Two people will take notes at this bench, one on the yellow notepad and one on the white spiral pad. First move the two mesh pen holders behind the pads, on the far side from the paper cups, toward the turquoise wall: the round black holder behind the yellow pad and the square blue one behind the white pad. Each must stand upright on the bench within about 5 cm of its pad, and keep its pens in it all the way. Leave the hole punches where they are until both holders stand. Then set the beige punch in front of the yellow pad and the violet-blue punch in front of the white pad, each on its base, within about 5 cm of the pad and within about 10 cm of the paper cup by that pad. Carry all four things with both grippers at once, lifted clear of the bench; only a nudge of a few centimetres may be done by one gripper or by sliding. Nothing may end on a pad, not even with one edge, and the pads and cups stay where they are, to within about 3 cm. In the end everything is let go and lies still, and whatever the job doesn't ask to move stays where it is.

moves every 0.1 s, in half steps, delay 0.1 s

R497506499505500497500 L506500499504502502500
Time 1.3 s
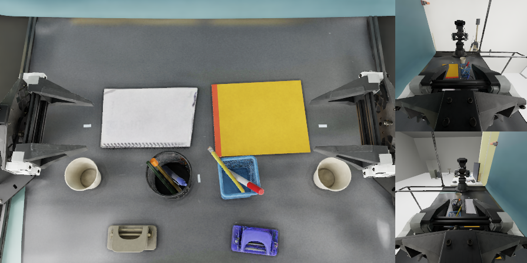C574 R536624288400498501501497600066 L457627290600505495495500400065

R494512499509498492500 L512502497509502506500
R489524493521496484500 L529504494520504513500
R483526492530494481500 L541502491528506518500
R478526488538492481493 L550504485534510521494
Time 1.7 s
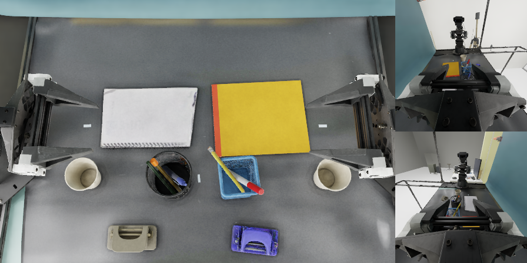C574 R535629287400505500499489599066 L460629290599512494493507400065

R477522486539490483493 L553502483537512522494
R478522483538486481493 L554506480537514522493
R479520482538486481500 L553506479537514522500
R482520483538484481495 L554510480535516523495
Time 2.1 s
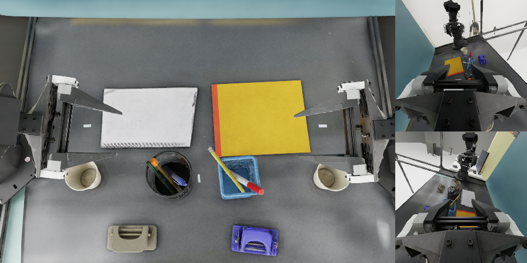C574 R532637286402520497491467594057 L468632288595529492484527405058

R482520483539482483500 L553512479534516521500
R482520483539482483495 L551516480534518521495
R482516483537480484500 L549514481536520520500
R484520482537478484495 L549516481533520519495
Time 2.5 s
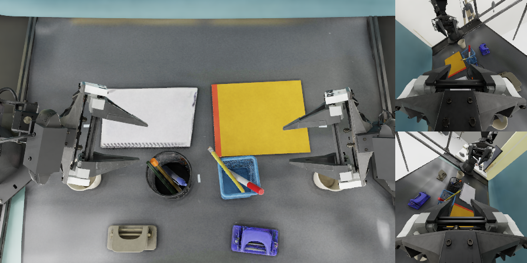C574 R530644284406535495476448582052 L477638285589546492469545416052

R485520483537478484500 L549518481532520520500
R488520484534476483495 L548518479529520520495
R489520486532476483500 L548520479529520520500
R489520486529476482495 L546522479531522519495
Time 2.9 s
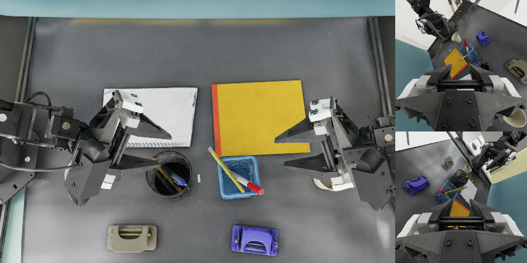C574 R529651282413548493458433562046 L485644283580560493452555432047

R489518486527478483500 L544524480531524519500
R490518485528478485495 L544526480531524519495
R492520484530474484500 L542526481529524520500
R493520485531472485495 L540528482529526520495
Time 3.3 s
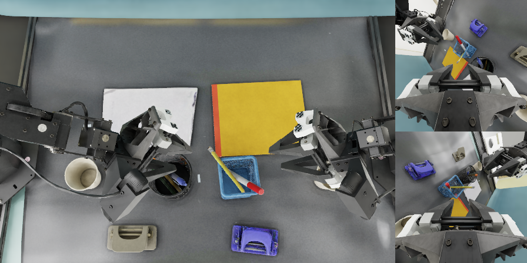C574 R529658280421561491441430541041 L492652281569572495435558451041

R494520487530472484500 L540528482528526518500
R496518486528472485495 L536528482525524517495
R496514486525474487500 L530522481523522514500
R495506489518480491500 L524512482516518511500
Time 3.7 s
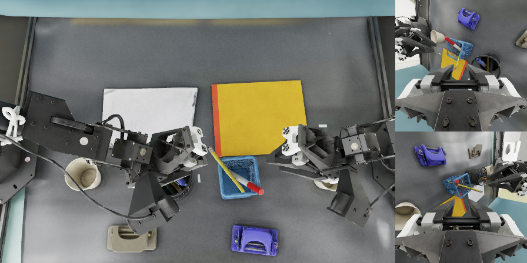C574 R529665279431572492428433517035 L497661279557582500421555473036

R495504489515482493500 L522506486514514508500
R494500490513484494500 L519502486510512505500
R495498492511486495500 L516500488509512504500
R495496492508488497500 L514496489508510502500
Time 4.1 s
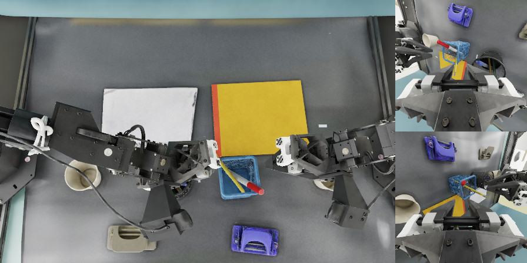C574 R530668279437578492422437503035 L500667278550587503415550485035

R496496490508488497500 L514494489507510503500
R495492492504492500500 L511486488504506500500
R493492493504492500500 L510486489504506500500
R492492491504490500500 L513488487504508500500
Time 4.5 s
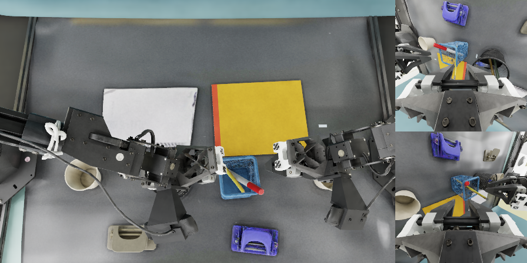C574 R530670279441580493420440497035 L501669278546588505412547491035

R494492490504492500500 L511488488504508500500
R495490492 L510482489
R493486493 L508476490
R493486493 L505476490
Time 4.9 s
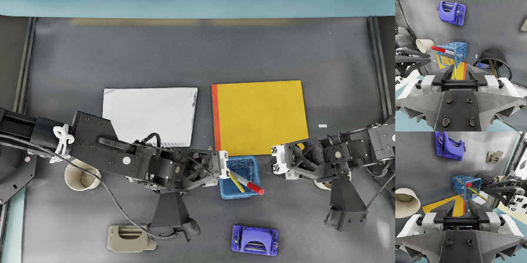C574 R531671278443582493419442492035 L502671278544589506411545495035

R493486493 L505476490499500494500
R494486494 L505476490499500494500
R496488493 L505478490
R498490497 L505480497
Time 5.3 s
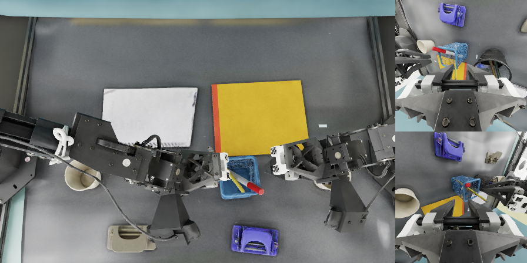C574 R530670278442581493419442492035 L502671277545589505411545496035

R496492498 L503482501
R497494499 L503486501
R499496498 L501492502
hold
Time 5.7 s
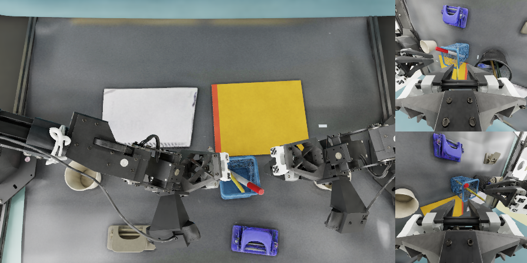C574 R530670277442581492420441492035 L503669276546589505412546495035

hold
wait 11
R494510501 L506510501500500500494
R486520500 L510520501500500500494
R480532498502498499500 L515528502500500500494
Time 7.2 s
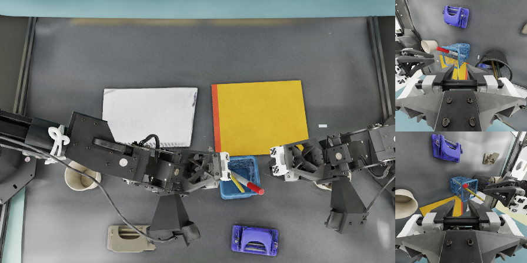C574 R529670277441580492420440492035 L503668276547588505412548495031

R480534498 L518538503
R482532502 L518540505
R485526502 L515534505
R487520501 L512530504
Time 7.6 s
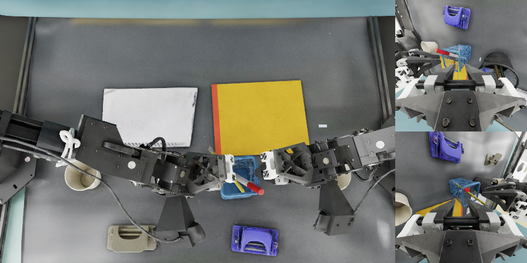C574 R526675276441580492420441490035 L506672276548588504413548495027

R488516503499500498500 L510528505
R488516503 L510528505499496503500
R486516504 L510528508
R484514505 L509528506
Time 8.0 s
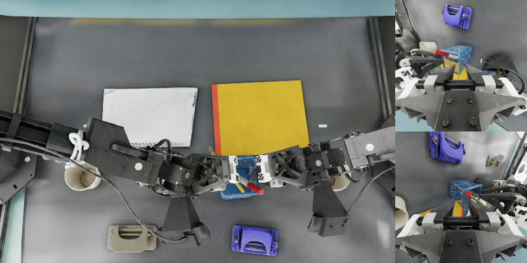C574 R524678276442581491420441490035 L507674276548588504413548494027

R492510505 L507524507
R494504509 L506518506
R495502508 L503516505
R498502508 L501516506
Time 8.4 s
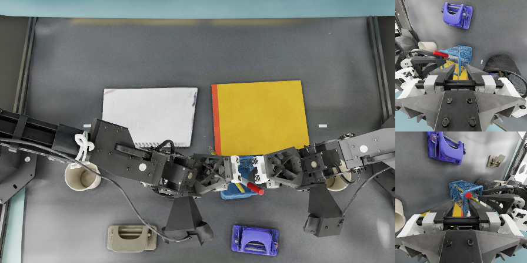C574 R523679275442581491420441489035 L508676276548588505413548494027

R497502507 L500514504
R495500508 L500516504
R496500505 L502512503
L500506504
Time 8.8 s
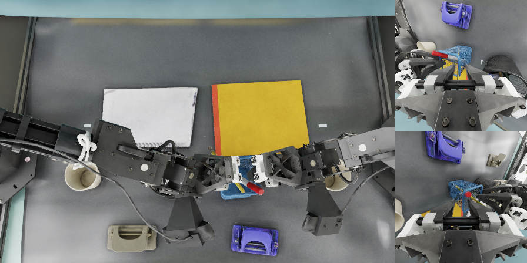C574 R523679276442581491420441490035 L508677276547588505412548494027

hold
hold
hold
hold
R500500500500498500466 L500500500500500500474
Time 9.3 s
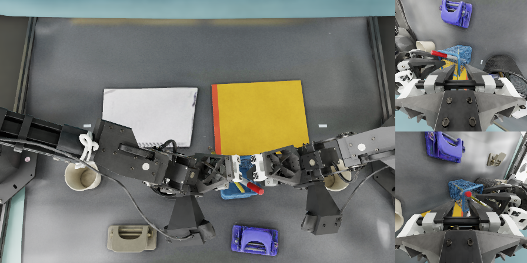C574 R523679276442581491420441490035 L509677277547588505412547494027

R500500500500500500466 L500500500501500502474
R500500500500500500480 L500500500501500502487
R500498500500500500488 L499502498500500500493
R499498498500500500488 L501500497502502499493
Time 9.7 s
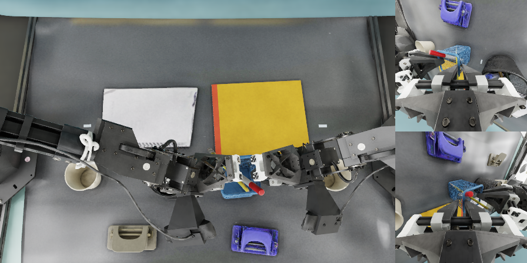C574 R523679277442581491420442489013 L508677277546588505412547493008

R499498498500500500488 L500502500500500500493
R500490500 L500490496
R500482500 L499482498
R497456502 L498458501
R493434504 L494438506
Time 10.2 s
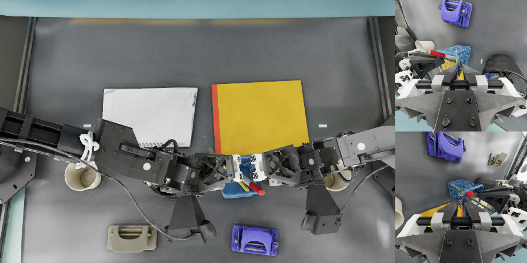C574 R523679277443582491419443489013 L509677277546589506412546494008

R479436530 L480434529
R465444550499502506490 L466444552501502497493
R470460542499504506490 L471464544
R466474547499504506490 L469474548
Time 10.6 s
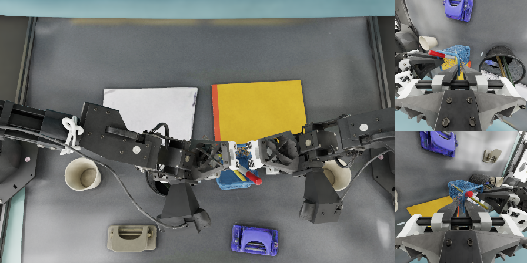C574 R520671282444582492418443489012 L506669282546589506411546494008

R458486550 L459486552499502498493
R450488567498504504490 L451492569499504498493
R449490570499506503490 L450492571
R449490570499506503490 L451492569
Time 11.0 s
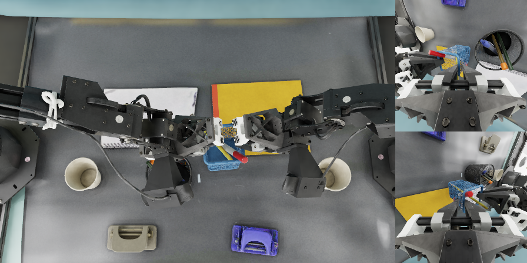C574 R514670292443582492419443491013 L499668292546589505411546496008

R450492567 L452494566499502498493
R451492569 L453494567
R451490569498504504490 L453494567499502498493
R450490567 L452494566
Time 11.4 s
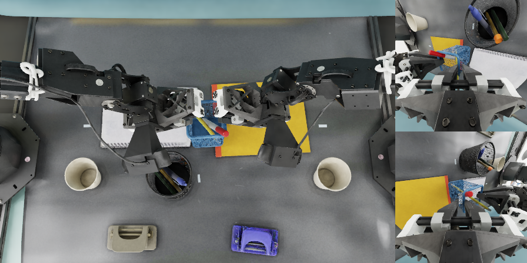C574 R506670304443582493419442492013 L491668305546589504411546497008

R450492567 L452494566498502497493
R452492566498504501490 L453494565
R453490567 L453494565498502497493
R452490566 L455494564
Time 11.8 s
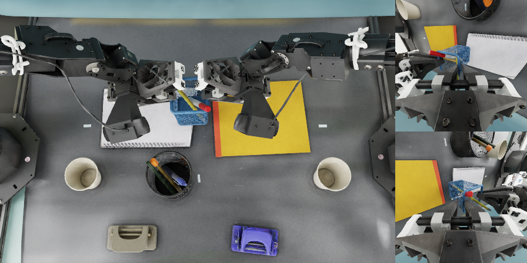C574 R497670317443582494419442494013 L483668318546589504411546499008

R453492567499504503490 L453492565498502497493
R452488566 L456492561
R453488565 L456492561498502497493
R454490566499502503490 L457492563
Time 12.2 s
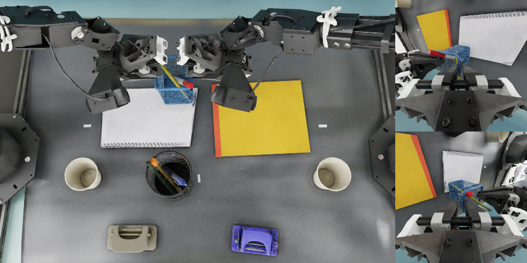C574 R489670329442582496418442495012 L475669331546589503411546501008

R452488566 L457492560
R458498562499502503490 L460502556496502498493
R464504551 L467508549
R471508544 L475514539
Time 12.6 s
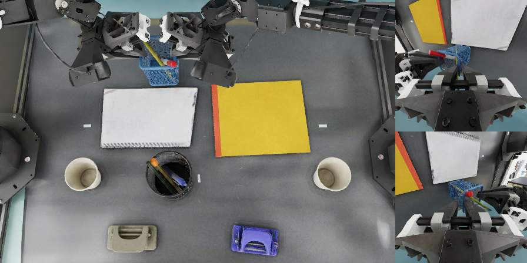C574 R481671341442581496419441496012 L467669342546589502411546502008

R485502528 L488508522
R495510515 L498514508
R499516510 L501520502
R499518506 L503524501
